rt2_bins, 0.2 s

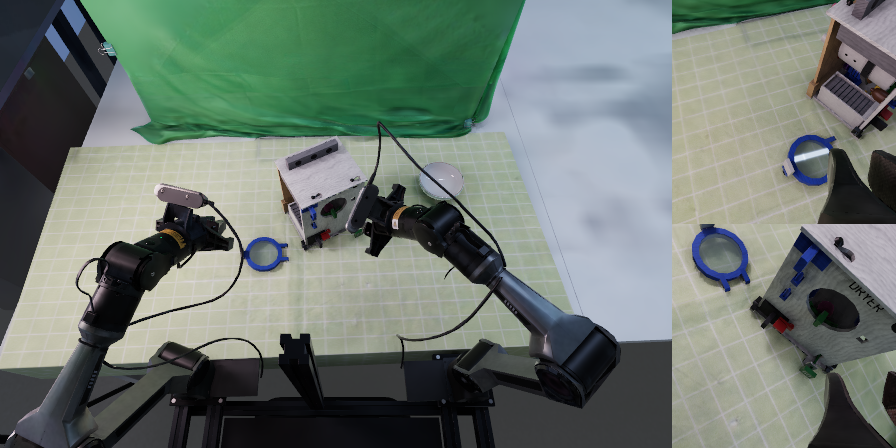R 265 -73 251, 51 43 -75, 85 -39 35, 28. L 227 222 285, 68 -24 -69, -30 -95 3, 18. Camera -136 -10 934, 49 0 -87, 1 -100 0

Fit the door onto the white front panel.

0 129 144 123 112 123 149 182 128 128 128 128 128 128 210
